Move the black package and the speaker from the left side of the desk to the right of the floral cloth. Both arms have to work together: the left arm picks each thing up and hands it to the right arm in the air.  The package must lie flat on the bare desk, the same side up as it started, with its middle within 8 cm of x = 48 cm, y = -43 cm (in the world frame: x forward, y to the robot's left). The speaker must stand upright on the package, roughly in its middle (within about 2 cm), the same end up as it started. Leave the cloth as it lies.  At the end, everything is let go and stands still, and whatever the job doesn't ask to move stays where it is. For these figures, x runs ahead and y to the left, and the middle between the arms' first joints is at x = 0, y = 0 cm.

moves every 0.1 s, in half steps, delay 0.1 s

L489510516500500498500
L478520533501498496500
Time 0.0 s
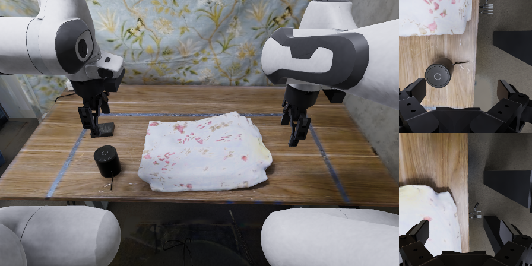C543 R562618377500600495498495400085e561530263 L434614380498600501502502400085e437530261

L457542562500498490500
L440562586497498486500
L425580611494496483500
L417590627492496481500
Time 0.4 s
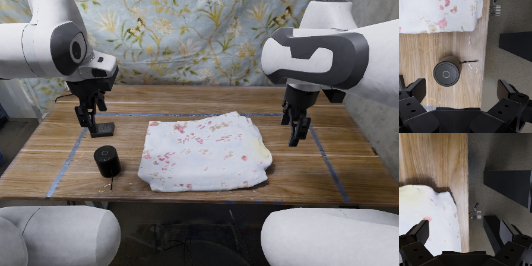C543 R562618377500600495498495400085e561530263 L428617387502600505504505400085e436528268

L418596639492496479500
L417598643494496479500
L417596645494496481500
L417594643496496480500
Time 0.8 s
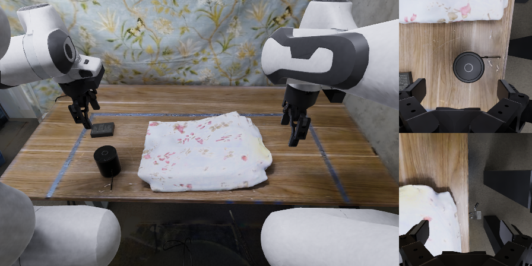C543 R562618377500600495498495400085e561530263 L415629405511599504507503400085e432523293

L417592643496496480500
L417590643498496480500
L415592644498496482500
L414592642498496480500
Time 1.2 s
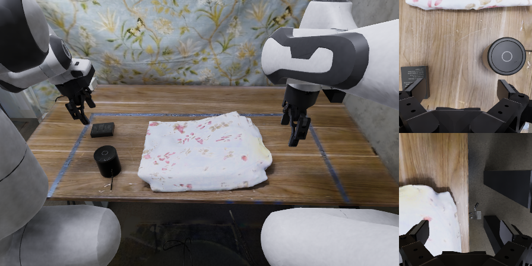C543 R562618377500600495498495400085e561530263 L403642423520598505510502401085e428527321

L421594632498498478500
L428592627498498478500
L439596612498498480500
L451600602500498482500
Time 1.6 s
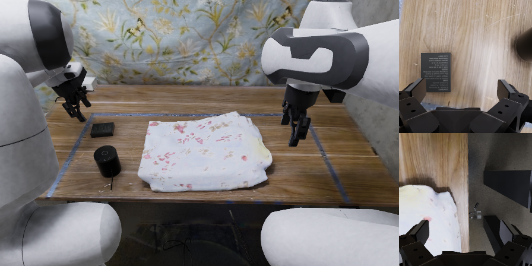C543 R562618377500600495498495400085e561530263 L390654440528596505513501401085e423539343

L466592582501500484500
L477582566501500485500
L489554545502500487500
L498528531502500489500
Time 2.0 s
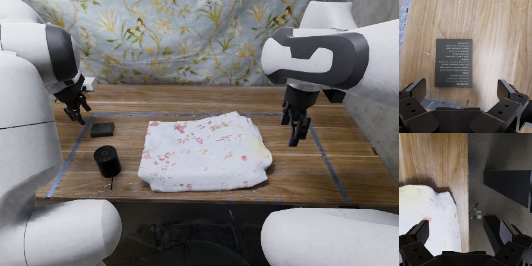C543 R562618377500600495498495400085e561530263 L384668450533594504515499401085e416552355

L504508520502502491500
L507498513503502493500
L508496509503502493500
L507500507503502493500
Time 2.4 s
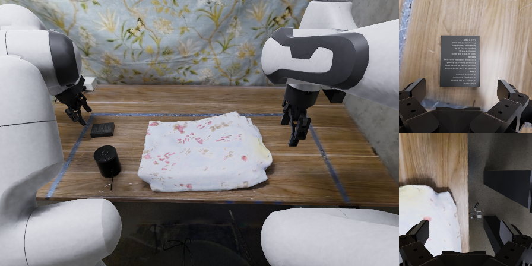C543 R562618377500600495498495400085e561530263 L383670453534594504515499401085e415555358

L505502505
L503504504
L500506502
L500506502
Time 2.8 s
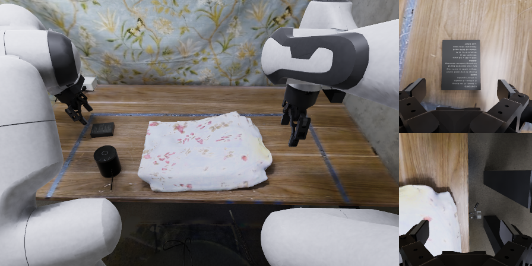C543 R562618377500600495498495400085e561530263 L384669453537593505514500401085e414555358

L500504502
hold
hold
hold
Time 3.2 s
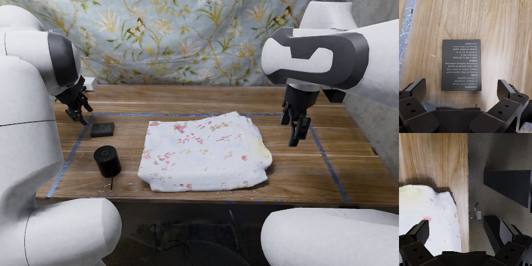C543 R562618377500600495498495400085e561530263 L384670453537593505514500401085e414556358

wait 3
L498520500
L497538505498498500500
L495562507
L494574511500496502500
L495562513
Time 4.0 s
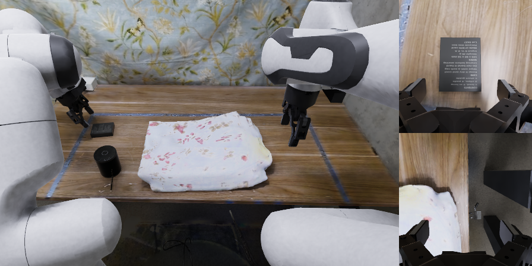C543 R562618377500600495498495400085e561530263 L384674453538593504514498401085e414558360

L499554515
L503542514
L504528511
L504524511
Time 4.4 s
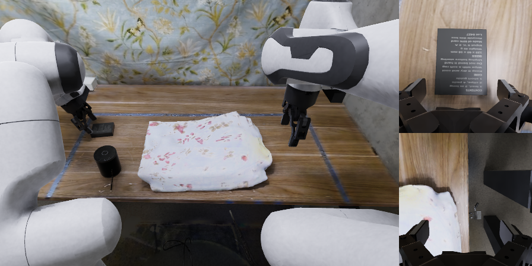C543 R562618377500600495498495400085e561530263 L385683454537593504515498401085e413563363

L504522509
L504520507
L504520507
L503520505
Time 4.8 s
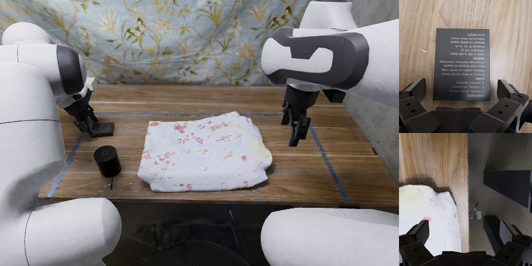C543 R562618377500600495498495400085e561530263 L386686454538593504516498401085e413564364

L503520504
L504520501
L502516502
L500510502
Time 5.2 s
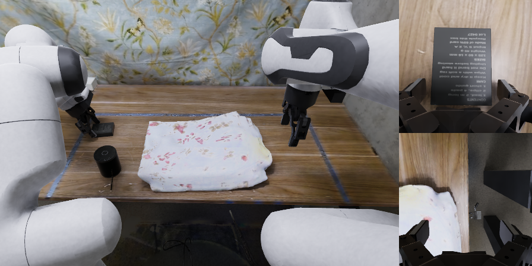C543 R562618377500600495498495400085e561530263 L387688454538593504516498401085e413565364

L500506502
hold
hold
hold
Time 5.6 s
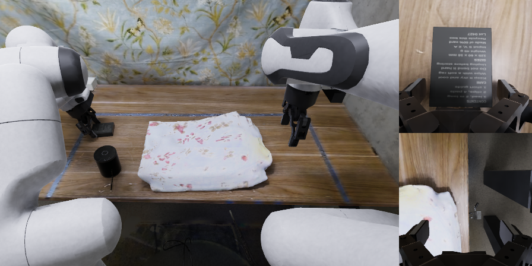C543 R562618377500600495498495400085e561530263 L387689455537593504516498401085e413566364

hold
hold
L501502496
L501502494
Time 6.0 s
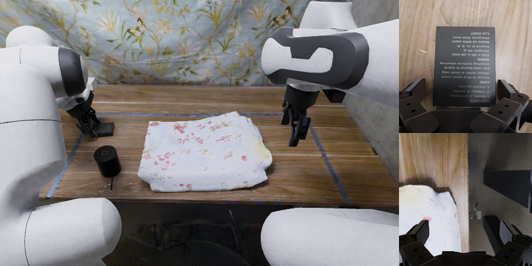C543 R562618377500600495498495400085e561530263 L387689455537593506516500401085e413566364

L501500496
L501498496
L502496498
L502496498
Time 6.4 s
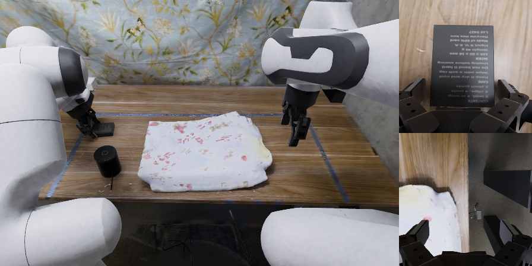C543 R562618377500600495498495400085e561530263 L387690455537593505516500401085e413566364

L502496500
L502496500500500500460
L502496500500500500460
L502496500500500500460
L501496496498500498460
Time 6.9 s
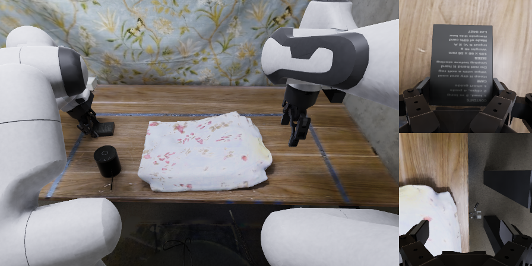C543 R562618377500600495498495400085e561530263 L387689455536593506516500401067e413566364

L501496494498500498460
L501494496498500498460
L501494496
L501494496
L501494496
L501494496
L501472496
L501448496
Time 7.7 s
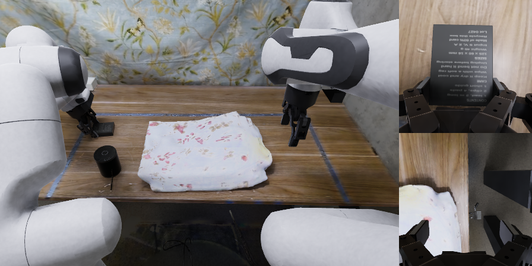C543 R562618377500600495498495400085e561530263 L387689455537593506516500401067e413565364

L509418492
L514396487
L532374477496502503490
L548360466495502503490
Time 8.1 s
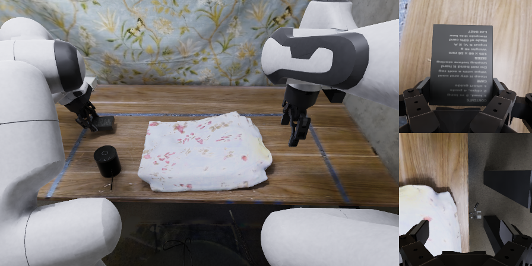C543 R562618377500600495498495400085e561530263 L389679456539592507515502401067e414560361

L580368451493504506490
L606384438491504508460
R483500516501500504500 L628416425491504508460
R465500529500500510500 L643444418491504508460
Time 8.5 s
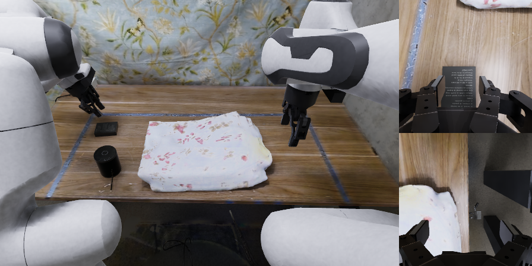C543 R562618378500600496498496400085e561530263 L401659453540591507512503401034e420547352

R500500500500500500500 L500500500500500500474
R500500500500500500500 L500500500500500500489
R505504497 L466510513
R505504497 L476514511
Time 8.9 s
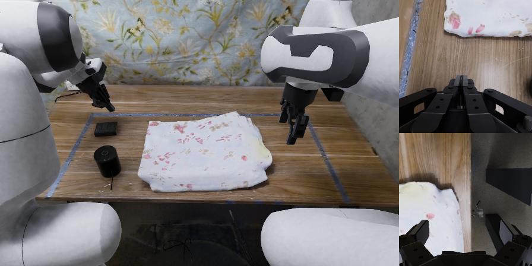C543 R561618379499600497498497400085e561530263 L412653448541591506511502401002e425540345

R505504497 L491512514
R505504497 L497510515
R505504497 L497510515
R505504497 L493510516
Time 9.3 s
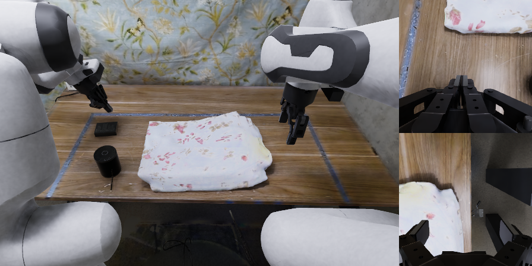C543 R561618379499600497498497400085e561530263 L411653448541591507511502401002e424540345

R504504497 L493508514
R504504497 L493506514
R504504497 L493504507
R504502497 L496500503
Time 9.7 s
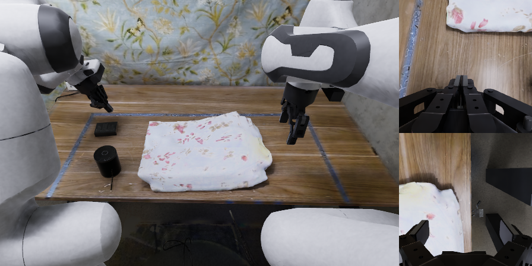C543 R561618379498600497498497400085e561530263 L410654449541591507511502401002e424541347

R502502498
L499496496
L501496496
L501498496
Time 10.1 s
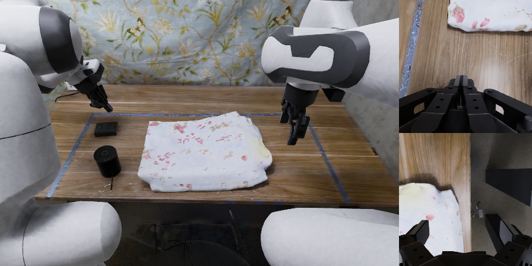C543 R562618378499600497498497400085e561530263 L410655450541591506511502401002e423542347

L501498496
L501498496
L499498496
L499498494
L482506500498500502518
L464514503498500502518
L433530512497498505540
L406546521497498505540
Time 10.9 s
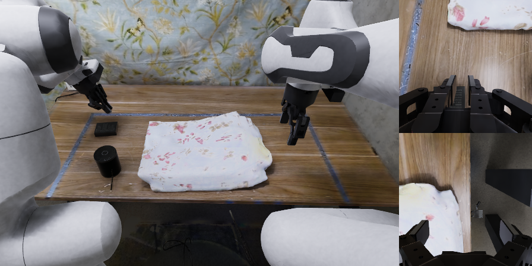C543 R562618378499600497498497400085e561530263 L408655450541591506511502401018e423543348

L391564528495500507540
L388578533495502507540
L411580532495502507540
L437578529497502505528
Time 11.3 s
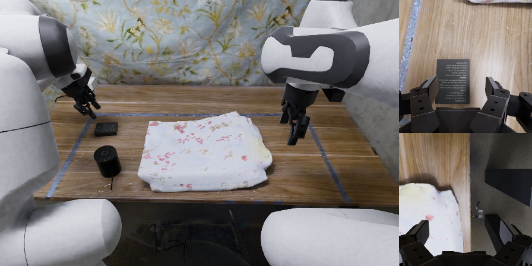C543 R562618378499600497498497400085e561530263 L393661451538592506513501401064e418548352

L464554524497502505515
L483530518
L493512514
L494502511
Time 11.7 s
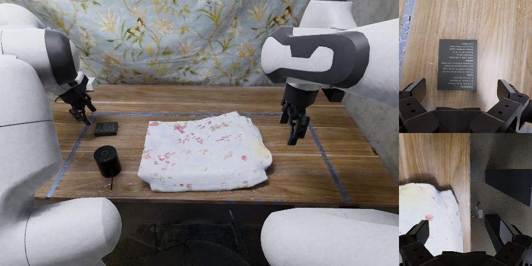C543 R561618378499600497498497400085e561530263 L388670453538593504514499401085e414555357

L495500507
L497502505
L497504505
L498506502
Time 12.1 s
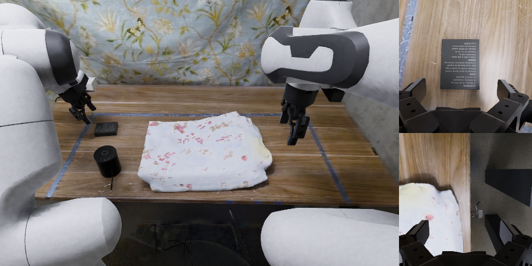C543 R561618378499600497498497400085e561530263 L387669454537593504513500401085e414555358

L498508502
L498506502
L498504502
hold
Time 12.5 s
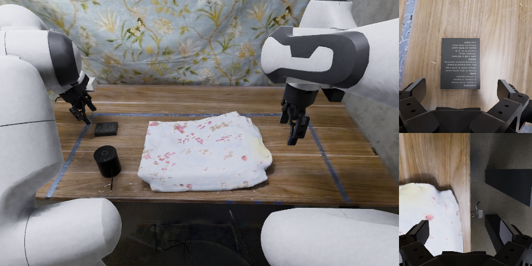C543 R561618378499600497498497400085e561530263 L387670455536593504512499401085e415556358

hold
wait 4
L500518502
L501538504
L502558508502498498500
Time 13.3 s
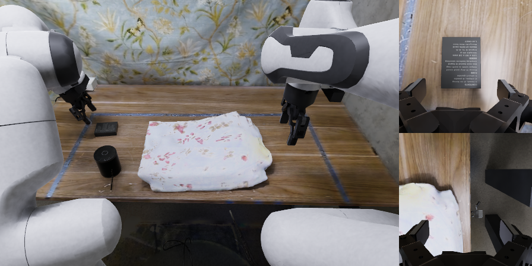C543 R561618378499600497498497400085e561530263 L387670455536593503512499401085e415557359

L500572512
L501560516
L508552519505498497500
L510540520507498496500
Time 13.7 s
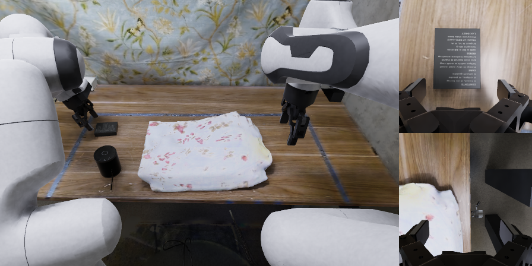C543 R561618378499600497498497400085e561530263 L387679454535593501512497401085e414560361

L510528520507498496500
L512524518507496496500
L511522516507496494500
L513520516507496494500
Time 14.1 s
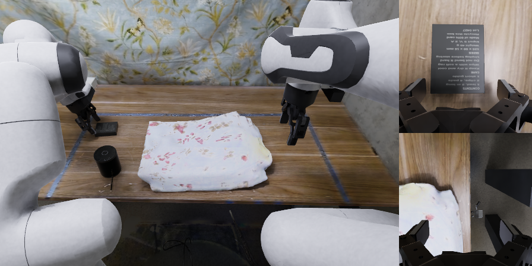C543 R561618378499600497498497400085e561530263 L388684454535594501512496401085e414563363

L513518516509496494500
L513518516509496496500
L513518514509496496500
L514518509509496494500
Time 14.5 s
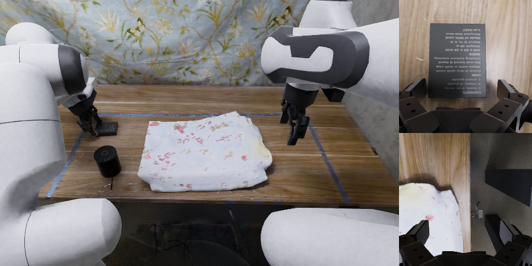C543 R561618378499600497498497400085e561530263 L389687455535594501512496401085e414565364

L512514510507496494500
L510508508507496494500
L508504511507496494500
L508502511509496494500
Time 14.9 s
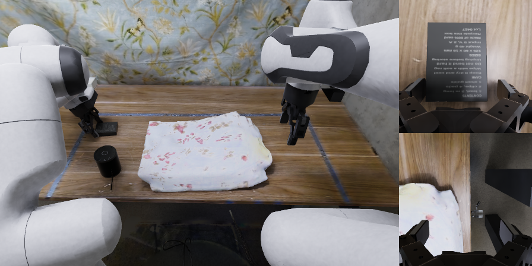C543 R561618378499600497498497400085e561530263 L390689454535594501512496401085e414565364

L508502511509496494500
L508502511509496494500
L507502507505496497500
L504502501
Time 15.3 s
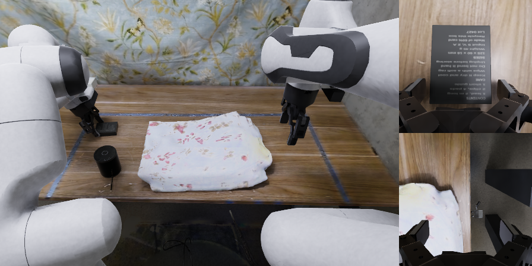C543 R561618378499600497498497400085e561530263 L390689456536593503513498401085e414565364

hold
L501500496
L501498496
L501496496
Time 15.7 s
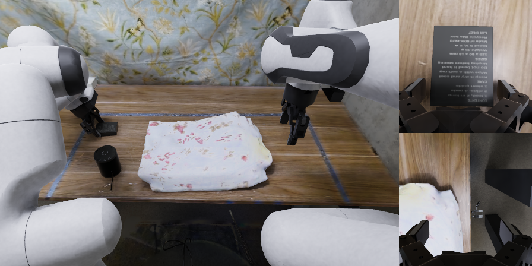C543 R561618378499600497498497400085e561530263 L390689456537593505514499401085e413566364

L502496498
L502494498
L502494498
L502494498
L502494498
L502496498
hold
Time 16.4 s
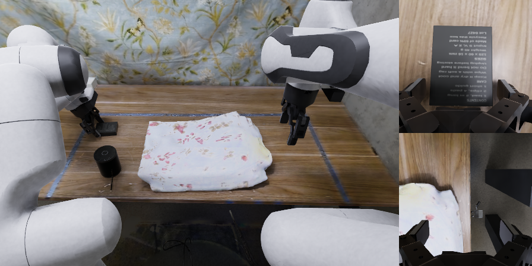C543 R561618378499600497498497400085e561530263 L391689456537593505514499401085e413565364

hold
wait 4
L498504502
L498506502
L500506502500500500460
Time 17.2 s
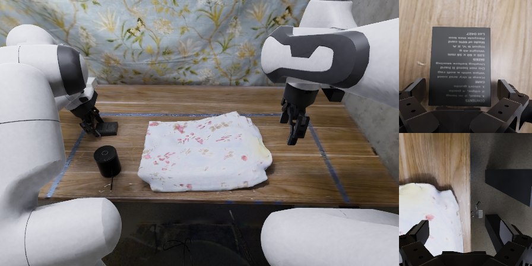C543 R561618378499600497498497400085e561530263 L391689456537593505514499401085e413565364

L498506502500500500460
L498506502500500500460
L498506502500500500460
L498506502500500500460
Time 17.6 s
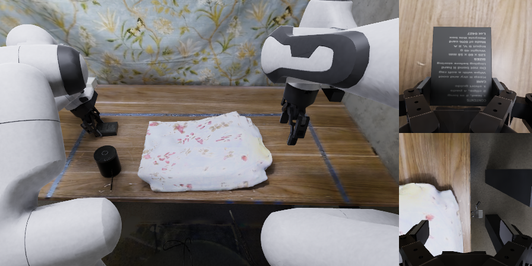C543 R561618378499600497498497400085e561530263 L391689456537593505514499401067e413565364

L498506502500500500460
L498506502
L498506502
L498506502
L498506502
L498506502
L498506502
L498506502
L498506502
L498506502
L498506502
L498506502
L498506502
L498484502
L498462502
L506430499
L513398495500502500490
L534360485
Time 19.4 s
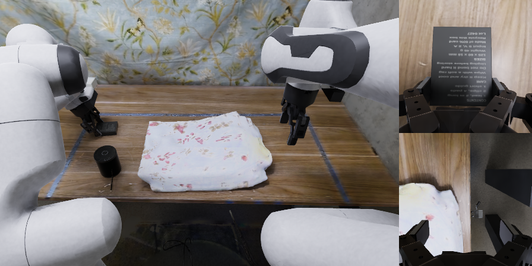C543 R561618378499600497498497400085e561530263 L391687456537593505514500401067e414564363

L553332471498504500490
L586334450496504501490
L610348429493504504490
R482500514501500504500 L633380412491504504490
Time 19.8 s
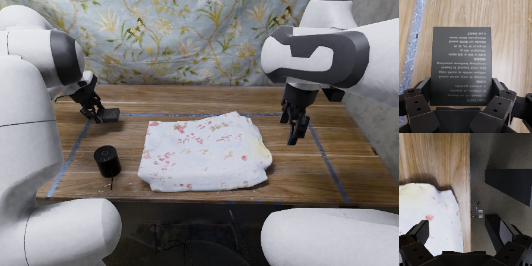C543 R561618378499600497498497400085e561530263 L398668458539592508511503401067e417554357

R465500529500500510500 L649408400491504506490
R436500556502500518500 L654436395491504506490
R412502579501500524500 L652452396493502507490
R398506600500500529500 L648458397493502507490
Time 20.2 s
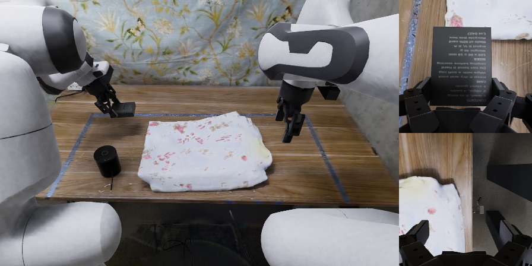C543 R557617381495600498499498400085e562529265 L420656450540591505508502400067e426541347

R394510609498500531500 L647458399495502507490
R393512616498500531500 L643456402495502507490
R395512617498500531500 L644454404497500507490
R395512617500498533500 L642454406497500507490
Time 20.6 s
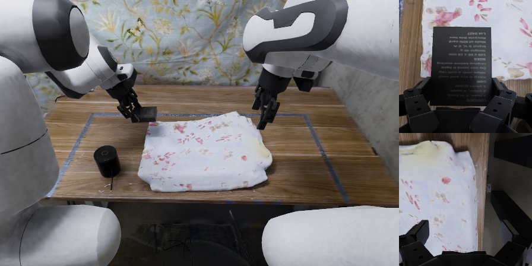C543 R540616393481598498499498400085e563525278 L444653439540592502504501400067e433534337

R397508617500498533500 L643456408497500507490
R402514610502496532500 L643456408
R405518605503496534500 L641458410499500504490
R417540586504496532500 L634458414
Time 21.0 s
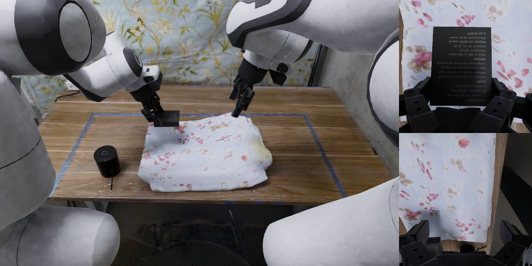C543 R524617407467594498499497400085e562522294 L468650429539592500502500400067e439529329

R430558567506498527500 L627460419501500504490
R448570547505498524500 L600464431
R459572531504498522500 L578468441
R478550525505500515500 L540474457
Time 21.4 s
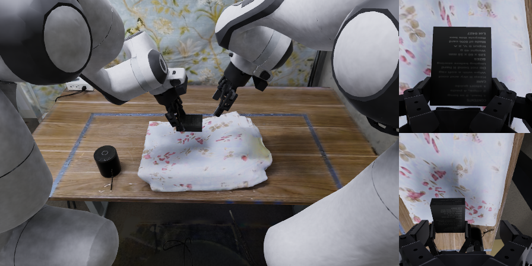C543 R512624414454589497501497400085e559523306 L488646420538593500499500400067e442527322

R496530519506500509500 L514478471
R506512517507500505500 L498482478498494500490
R507502517509500504500 L492482481498494500490
R507500517509502504500 L492482481498494500490
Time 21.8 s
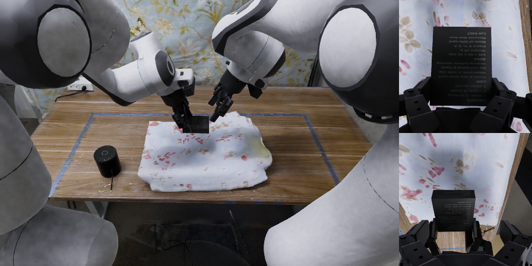C543 R509629415452588496502496400085e558523311 L492646418538593500498500400067e443526321

R507500515507502505500 L494482481498494500490
R508502511505502503500 L494482481
R505504505 L497486484
R502504502 L500490488
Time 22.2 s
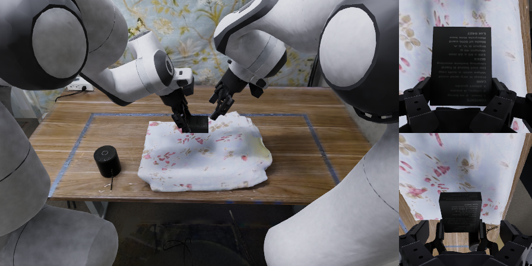C543 R510629417450587499501499400085e558523311 L491644417537593500501500400067e443526319

R500506498 L501496494
R499506496
R499504496 L504504501
L505506503
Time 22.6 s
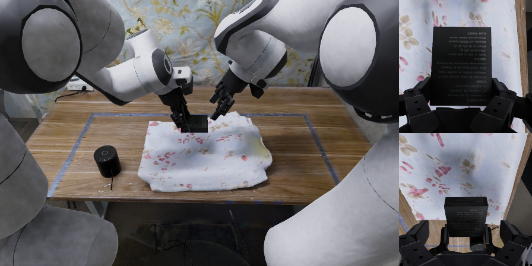C543 R510629417450587499501500400085e558523311 L491643415537593500501500400067e442525316

L503504504
L501504504
L501504504
L501504504
L501504504
L501504504
L501504506
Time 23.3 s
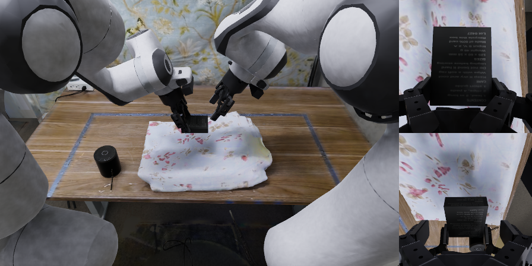C543 R510629416450587499501499400085e558523311 L491643415537593500501499400067e443525316

L501502506
L501500506
L501498506
L501498506
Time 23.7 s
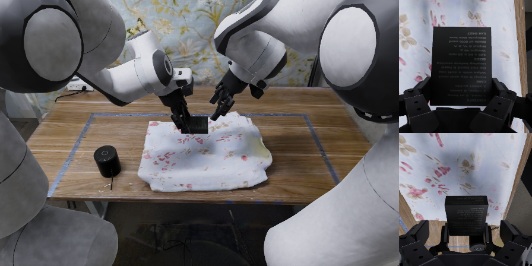C543 R510629416450587499501499400085e558523311 L491644415537593499501499400067e443525317

L501498506
L501500504
hold
hold
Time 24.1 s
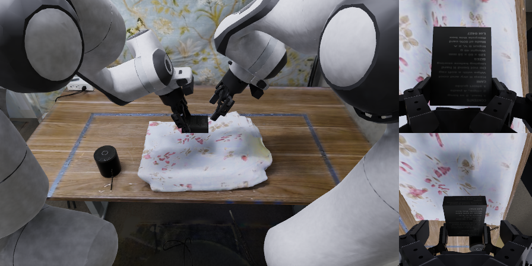C543 R510629416450587499501499400085e558524311 L491643416538593500501499400067e443525317

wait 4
R488518502
R476538505
R466554505
R466564503500496498500
R472556502
